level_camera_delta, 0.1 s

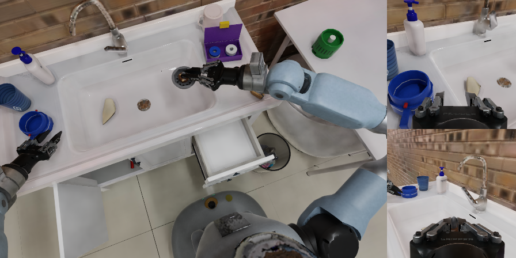R -27 601 373, -92 29 25, 26 -1 97, 13. L -477 711 211, 9 57 82, 99 0 -11, 41. Camera 1339, 0 95 30, 100 0 0

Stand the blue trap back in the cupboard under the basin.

R500500500500500500487 L477493482506500500499
